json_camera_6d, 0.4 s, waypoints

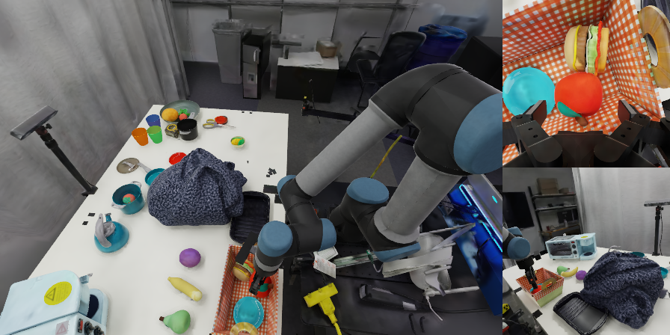R 34 347 782, -8 65 76, 47 -65 60, 84. Camera 910, 0 -69 -73
{"arm": {"position": [0.034, 0.347, 0.782], "rotation": [-0.881, -0.401, 0.252, 0.467, -0.648, 0.602], "gripper": 0.084}}

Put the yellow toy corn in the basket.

{"arm": {"position": [0.033, 0.208, 0.810], "rotation": [-0.959, -0.253, 0.127, 0.272, -0.700, 0.660], "gripper": 0.078}}
